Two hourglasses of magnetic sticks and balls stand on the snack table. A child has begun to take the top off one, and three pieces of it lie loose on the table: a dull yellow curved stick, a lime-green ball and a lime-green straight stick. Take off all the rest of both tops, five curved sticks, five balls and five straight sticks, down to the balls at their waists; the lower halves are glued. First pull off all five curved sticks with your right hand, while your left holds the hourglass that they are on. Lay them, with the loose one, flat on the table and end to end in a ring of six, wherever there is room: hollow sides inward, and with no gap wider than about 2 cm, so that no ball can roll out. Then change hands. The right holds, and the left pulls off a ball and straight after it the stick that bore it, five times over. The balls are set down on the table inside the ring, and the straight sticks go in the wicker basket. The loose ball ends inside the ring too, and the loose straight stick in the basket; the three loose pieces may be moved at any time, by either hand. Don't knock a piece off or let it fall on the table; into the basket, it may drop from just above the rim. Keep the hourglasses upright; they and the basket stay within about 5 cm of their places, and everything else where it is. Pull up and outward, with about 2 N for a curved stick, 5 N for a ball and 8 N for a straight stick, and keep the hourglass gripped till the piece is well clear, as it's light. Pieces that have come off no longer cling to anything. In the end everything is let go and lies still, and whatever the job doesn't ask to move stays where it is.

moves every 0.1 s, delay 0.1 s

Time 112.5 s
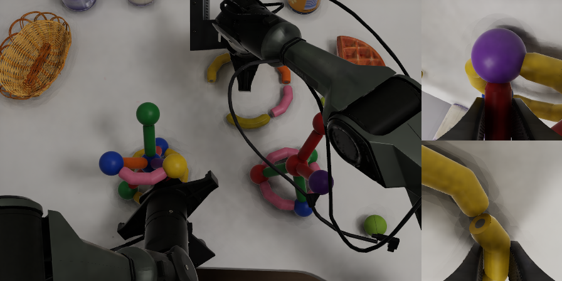C570 R513701365512593535503465594016 L478694304493566575416536460017

R501499505
R501499505
R501499505
R501500504
R500500502
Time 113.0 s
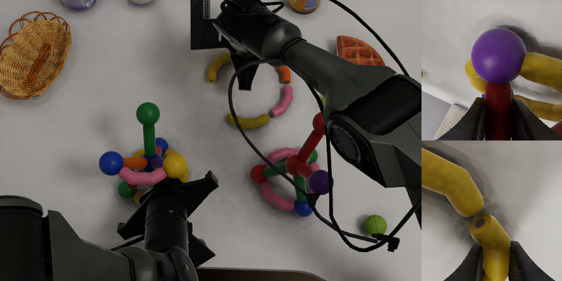C570 R513701366512593536503463593016 L478694304493566575416536460017

hold
hold
hold
R500500500500500500515
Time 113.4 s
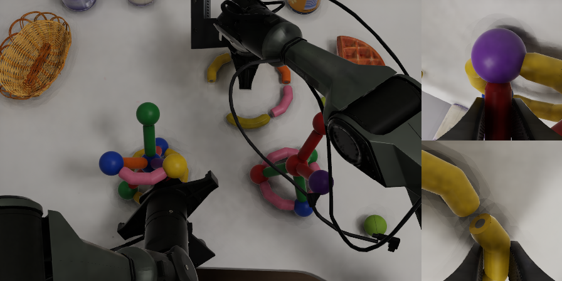C570 R513701367512592537503463593016 L478694304493566575416536460017

R500500500500500500515
R500500500500500500511
hold
hold
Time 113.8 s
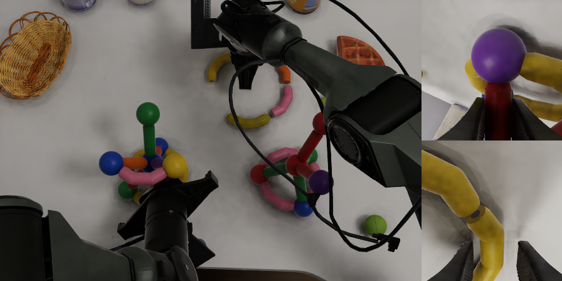C570 R513701367512592537503463593029 L478694304493566575416536460017

hold
R500492500
R500483500
R497472495
R495462490499500501500
R490457483497501504520
R482459475495500506520
